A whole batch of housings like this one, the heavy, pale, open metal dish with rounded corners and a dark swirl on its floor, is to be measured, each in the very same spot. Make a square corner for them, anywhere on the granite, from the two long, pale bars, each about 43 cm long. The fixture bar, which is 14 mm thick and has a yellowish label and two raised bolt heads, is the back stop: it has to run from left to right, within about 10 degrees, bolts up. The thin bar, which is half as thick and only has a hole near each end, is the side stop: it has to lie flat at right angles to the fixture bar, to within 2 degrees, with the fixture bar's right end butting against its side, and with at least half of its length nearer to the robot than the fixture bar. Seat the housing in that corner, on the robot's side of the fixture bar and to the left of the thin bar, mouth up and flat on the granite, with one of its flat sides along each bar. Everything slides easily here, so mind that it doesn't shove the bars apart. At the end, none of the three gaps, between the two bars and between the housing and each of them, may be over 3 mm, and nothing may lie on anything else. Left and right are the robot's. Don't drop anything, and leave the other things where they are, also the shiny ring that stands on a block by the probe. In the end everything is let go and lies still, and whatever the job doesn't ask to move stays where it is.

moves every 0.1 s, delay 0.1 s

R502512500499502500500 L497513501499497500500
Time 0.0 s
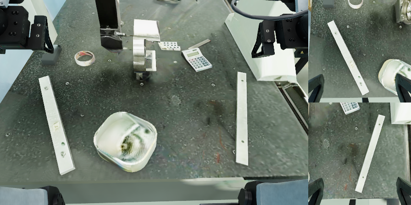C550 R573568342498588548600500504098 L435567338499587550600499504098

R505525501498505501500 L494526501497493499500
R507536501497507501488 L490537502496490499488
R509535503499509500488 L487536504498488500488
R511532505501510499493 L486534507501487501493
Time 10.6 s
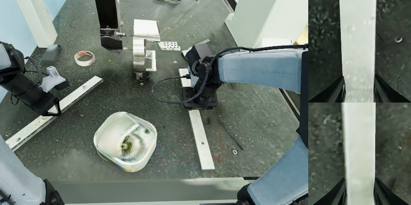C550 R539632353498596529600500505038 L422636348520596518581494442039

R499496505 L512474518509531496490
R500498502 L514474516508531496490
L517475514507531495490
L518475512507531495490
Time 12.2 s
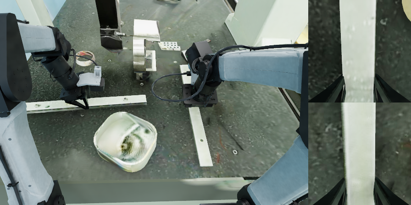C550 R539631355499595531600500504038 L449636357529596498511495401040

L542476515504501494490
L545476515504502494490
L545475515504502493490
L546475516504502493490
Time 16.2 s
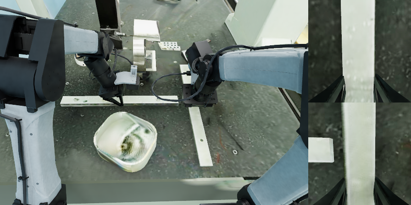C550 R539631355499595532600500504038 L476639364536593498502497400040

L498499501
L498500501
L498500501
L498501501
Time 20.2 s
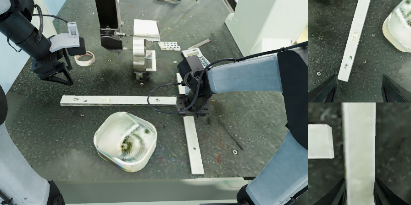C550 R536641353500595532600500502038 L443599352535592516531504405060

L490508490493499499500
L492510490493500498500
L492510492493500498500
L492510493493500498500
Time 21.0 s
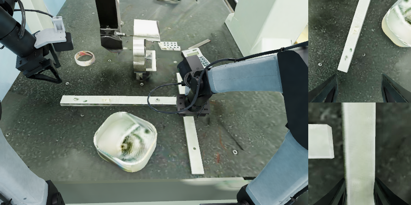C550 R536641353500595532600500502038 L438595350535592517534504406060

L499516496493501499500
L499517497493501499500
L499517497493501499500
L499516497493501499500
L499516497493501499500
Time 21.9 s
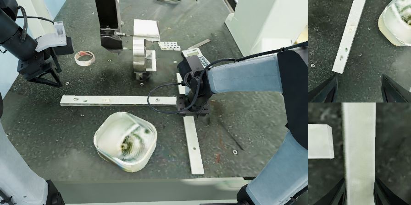C550 R536641353500595532600500502038 L438598349537592512534499406060

L498501499
hold
hold
hold
hold
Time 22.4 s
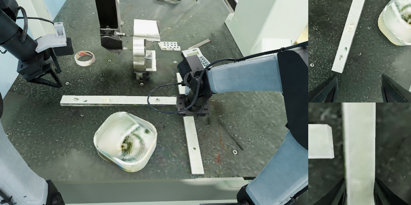C550 R536641353500595532600500502038 L438598348536593511534498406060

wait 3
R496499500
R493499500
R491499501
R491499502
R492499504
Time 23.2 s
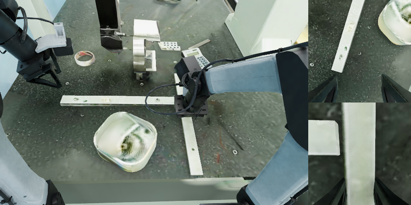C550 R534641352499595531600500504038 L438598348536593511534498406060

R492499505501501500490
R494499506
R494499506
R494499506
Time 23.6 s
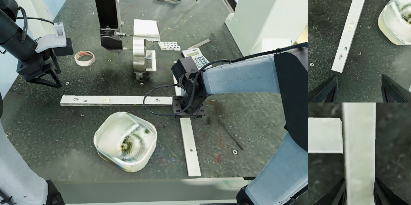C550 R533641351500595532600499504038 L438598348536593511534498406060

R495499506
R495498506
R495498506
R495498506
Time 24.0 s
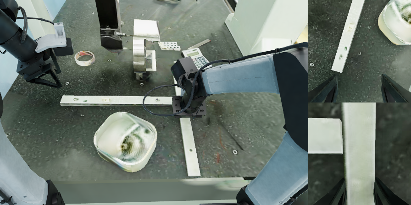C550 R533641351501595532600498503038 L438598348536593511534498406060

R495499505
R495499503
R496499502
R497499502
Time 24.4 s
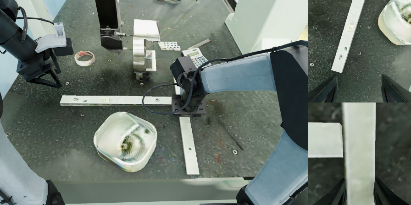C550 R532641352501595532600498502038 L438598348536593511534498406060

R497499502
R497499502
R497499502
R497499502
R498499502
R498499501
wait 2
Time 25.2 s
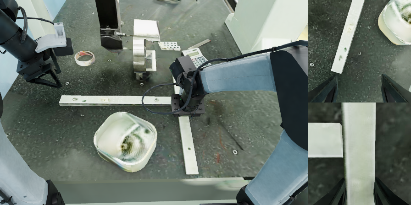C550 R532641352500595532600499503038 L438598348536593511534498406060

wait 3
R501501501
R501503501
R501503500500500500523
R501504500499500500523
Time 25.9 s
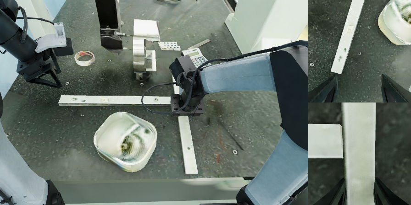C550 R531641353499595533600500503038 L438598348536593511534498406060

R502504498499500499521
R507506494497501497500
R511509490495501496500
R512510488495501495500
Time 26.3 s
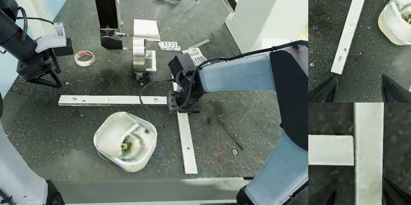C550 R528639355495593536600504505059 L438598348536593511534498406060

R512501489495501495500
R511491489495501496500
R510475491496501496500
R507457496498501497500
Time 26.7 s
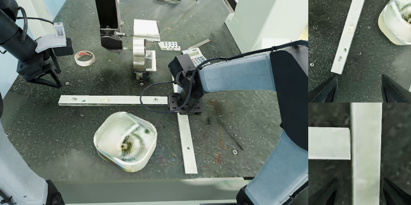C550 R529640353497595532600502504059 L438598348536593511534498406060

R494442493
R483437485
R478452477499496498500
R479468473498492497500
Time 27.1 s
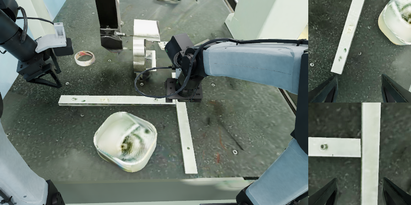C550 R524623354495594535600503507059 L438598348536593511534498406060

R489485476498487497496
R492490482499483497500
R490491486501478499494
R485491486502474500500
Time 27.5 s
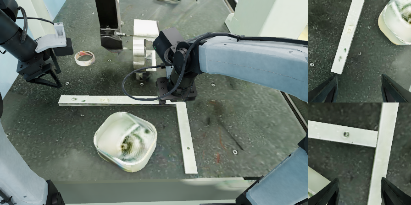C550 R518618348492594532598501520055 L438598348536593511534498406060

R481494485502472501495
R479497484502472501500
R479498484502471501495
R478498485503471501500
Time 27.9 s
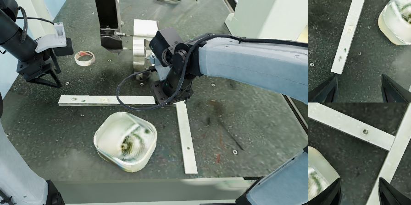C550 R512617345483594530590502544049 L438598348536593511534498406060

R478497485503471502495
R477496485504471502500
R484496489503479502500
R486497489502481502500
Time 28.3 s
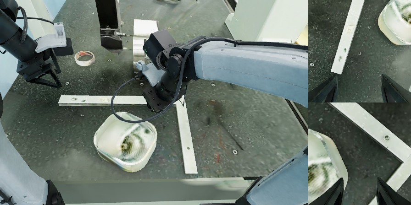C550 R505617341475593526575501566044 L438598348536593511534498406060

R487498490502482502500
R487498489502482502500
R490498491501486502500
R491499492501488501494
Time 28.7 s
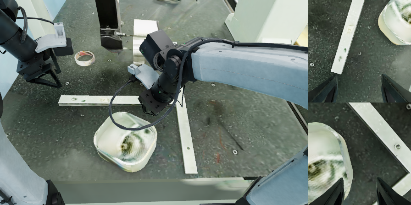C550 R502616339470592523563501578044 L438598348536593511534498406060

R492499493501489501494
R490499493501488501500
R490499493501488502500
R489499494500488502500
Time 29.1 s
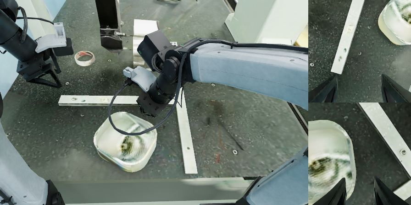C550 R500616337467592521555500584039 L438598348536593511534498406060

R491499495500490501500
R493500497500493501500
R495499498500496501500
R497499498
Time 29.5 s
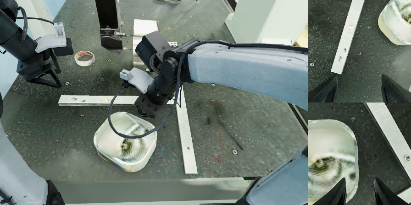C550 R498616336465592519548500588039 L438598348536593511534498406060

R497499499
R497499499
R497499499
R498499499
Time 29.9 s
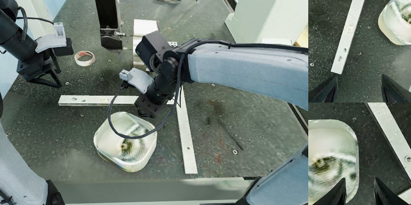C550 R497616336465592518547500588039 L438598348536593511534498406060

hold
hold
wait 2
R493512503
R488523505500499500500
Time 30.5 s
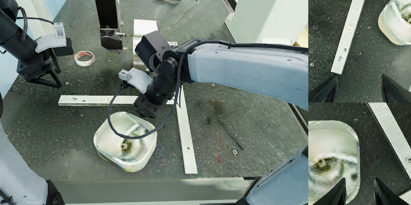C550 R497616336464592518546501589039 L438598348536593511534498406060

R488524505
R493527503
R497525501
R499527500
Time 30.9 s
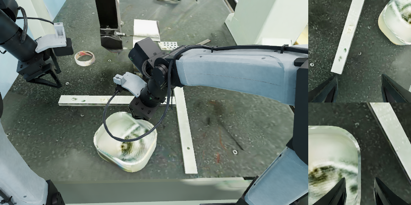C550 R493622337463591518545501590039 L438598348536593511534498406060

R500526499
R501523499
R501519499
R501517499
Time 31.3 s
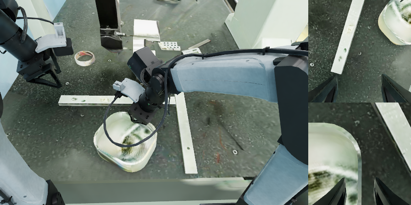C550 R491628338463591518544500590039 L438598348536593511534498406060

R502517498
R503518497
R504518496498502498500
R505516496498502498500
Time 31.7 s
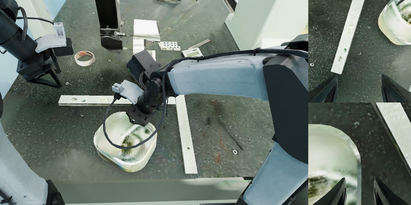C550 R490630339462591518544500590039 L438598348536593511534498406060

R506513495498502498500
R506510496498502498500
R506509495498502498500
R506509495498502498500
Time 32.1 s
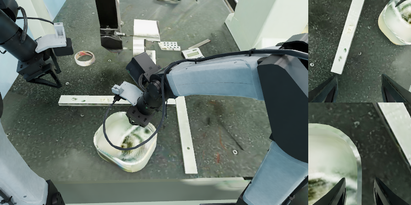C550 R490632339462591518544500590039 L438598348536593511534498406060

R507509495498502498500
R506508496498502498500
R504505498
R502502500
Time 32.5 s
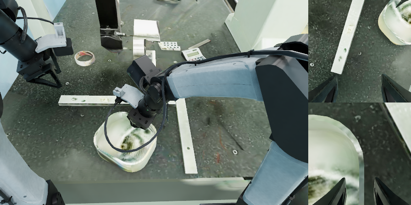C550 R491633338463591517544501590039 L438598348536593511534498406060

R502502500
R502501500
hold
hold
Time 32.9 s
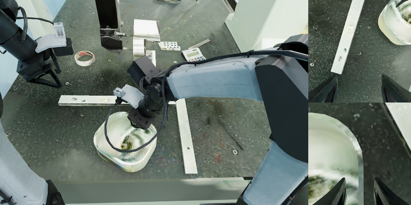C550 R491634338464592518545501589039 L438598348536593511534498406060

hold
R500500500500500500462
R500500500500500500462
R500500500500500500483
hold
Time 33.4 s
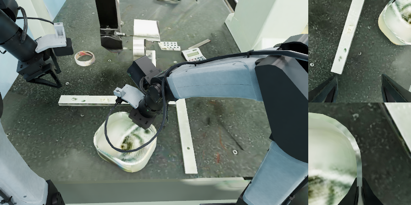C550 R491634338464592518546500589005 L438598348536593511534498406060

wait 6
R500490499
R500480499
R500460499
R499439500
R506441500501508502496
R507446503503516507496
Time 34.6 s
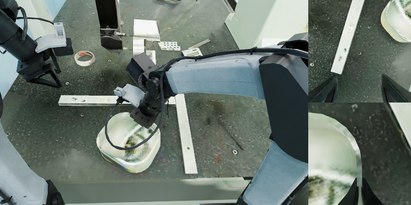C550 R495632337473595515546500589005 L438598348536593511534498406060

R508450506506523512496
R509452508508528514496
R509454509508530515496
R509456512509531515496
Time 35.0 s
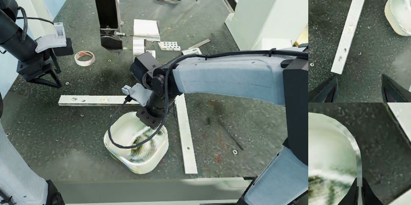C550 R503630334482597518561496579005 L438598348536593511534498406060

R508456515510532516496
R508456516512532515496
R509457516512532515496
R509458517512532515496
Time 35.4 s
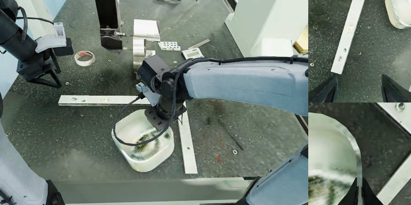C550 R511629334491597524580493559005 L438598348536593511534498406060

R510459518513533515496
R510460519514533514496
R507461519515533514496
R504462520515533513496
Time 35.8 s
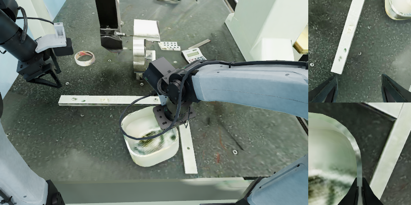C550 R519628333500596527593490535005 L438598348536593511534498406060

R501467520515527513496
R498471521515520513496
R496474521515514513496
R496475521515511512496
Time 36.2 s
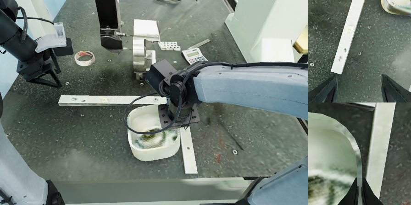C550 R523629333505596529598490515005 L438598348536593511534498406060

R496476522514509511496
R497477521514508510496
R498478521513508509496
R498478520513507508496
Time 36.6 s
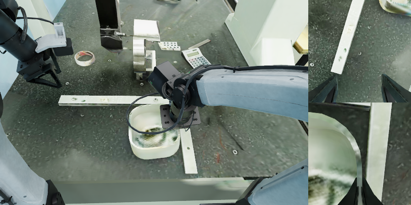C550 R524630333504595530599493510005 L438598348536593511534498406060

R497477519512506507496
R497476518512506507496
R497476518511505506496
R497476518511505506496
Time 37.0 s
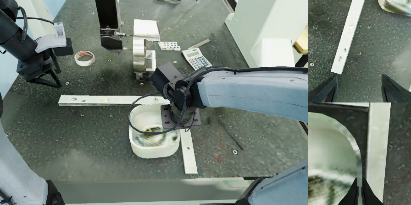C550 R524631334503595531599494508005 L438598348536593511534498406060

R497475518511505506496
R497475518511505506496
R496476517511504506496
R493477516510503507496
R488480515509502508496
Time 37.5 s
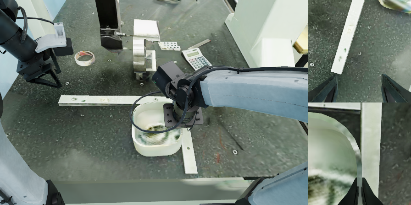C550 R526629335506594533600492505005 L438598348536593511534498406060

R486484513507501508496
R487489512506500506496
R487491510505499505496
R489492509504499505496
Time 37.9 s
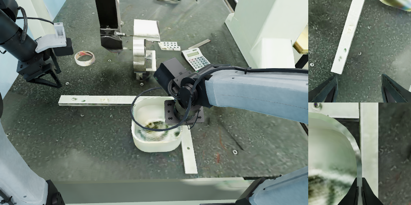C550 R526627336504593537600495503005 L438598348536593511534498406060

R491492508503499504496
R493494506502500503496
R495496504
R498499501
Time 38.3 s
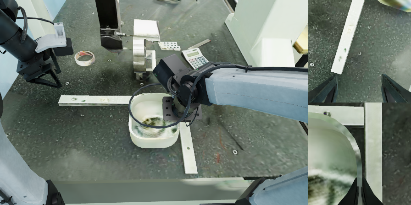C550 R524625338500592539600498503005 L438598348536593511534498406060

hold
R501502498
R501502498
R501502498
R501502498
R501502498
R501502498
R501502498
R501502499
R502509499
R503515499
R504519499
R504519499
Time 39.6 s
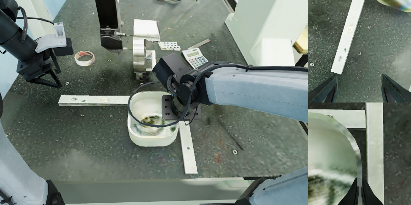C550 R523625339499591540600500503005 L438598348536593511534498406060

R505520499
R504520499
R504521500
R505522500
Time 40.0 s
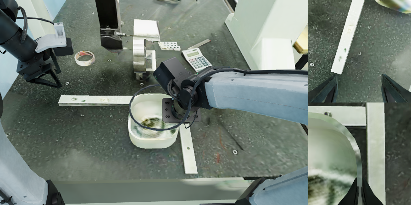C550 R523627338499591541600500503005 L438598348536593511534498406060

R505523500
R506522500
R505519500
R505516500
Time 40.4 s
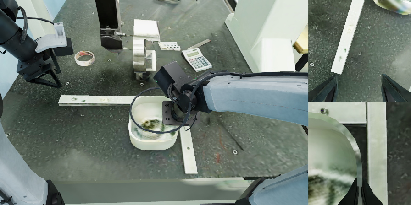C550 R523630338499591541600500502005 L438598348536593511534498406060

R504514500
R504514500
R505514499
R505514498498499498496
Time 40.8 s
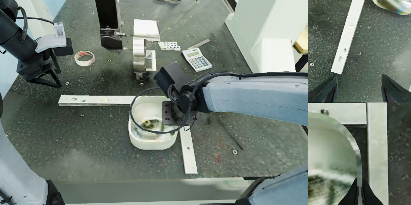C550 R523630339498591541600501502005 L438598348536593511534498406060

R505512498498499498496
R504508498
R501503499
hold
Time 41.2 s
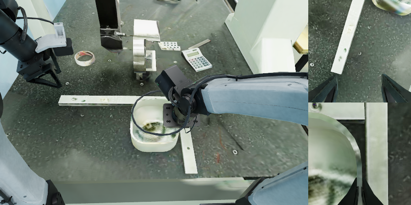C550 R524633338499592540600500503005 L438598348536593511534498406060

R502502499
R502502499
R502502498
R502502498
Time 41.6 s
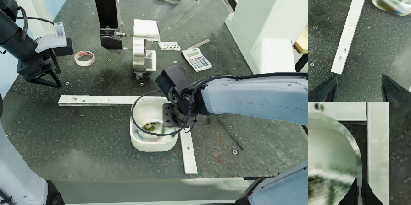C550 R524633339498592540600500503005 L438598348536593511534498406060

R502501498
R502501498
R502501498
R502501498
R505502501
R507502503
R507502504
R508502506
R507502507
R507502508500500498496
